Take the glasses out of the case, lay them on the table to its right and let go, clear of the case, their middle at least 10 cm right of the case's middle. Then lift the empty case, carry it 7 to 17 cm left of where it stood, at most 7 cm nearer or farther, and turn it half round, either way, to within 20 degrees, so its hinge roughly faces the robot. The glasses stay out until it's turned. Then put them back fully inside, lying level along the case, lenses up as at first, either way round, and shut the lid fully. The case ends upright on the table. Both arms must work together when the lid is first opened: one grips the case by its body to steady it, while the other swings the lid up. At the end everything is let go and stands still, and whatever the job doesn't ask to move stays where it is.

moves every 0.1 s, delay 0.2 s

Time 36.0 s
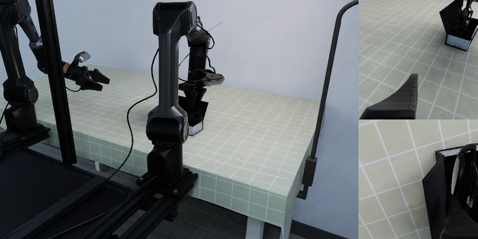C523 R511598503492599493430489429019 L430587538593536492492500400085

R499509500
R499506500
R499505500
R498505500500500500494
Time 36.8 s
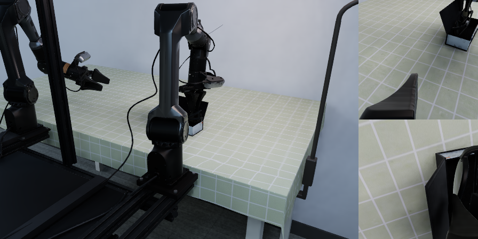C523 R511600502492599490430487430012 L430587538593536492492500400085

R497505499
R497503500501500500495
R497503501501500500495
R497503500501500500494
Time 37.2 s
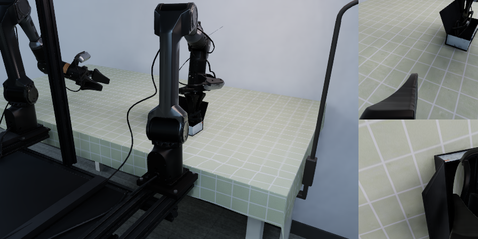C523 R511601502491599490430487430010 L430587538593536492492500400085

R497503500500500500504
R497503500
R498502499
R499502499
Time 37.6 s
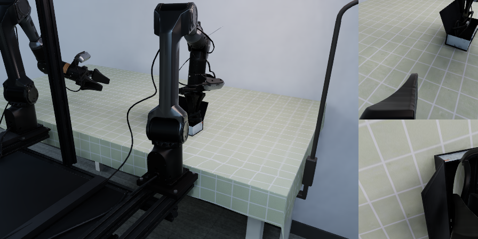C523 R511601502492599490430487430009 L430587538593536492492500400085

R499502499
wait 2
R499500499
R499499499
R499495498
R498492498
R498491498
R498490497
R499490498
R499491498
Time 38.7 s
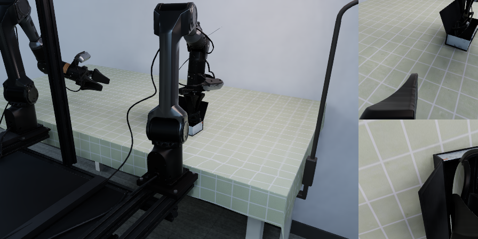C523 R510602501492599490430487430009 L430587538593536492492500400085

R500491499
R500491499
R500491499
R500492500
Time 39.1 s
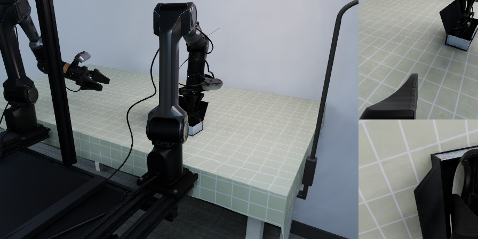C523 R510601501491599490430487429009 L430587538593536492492500400085

R501494501
R501496502
R501497503
R501498502
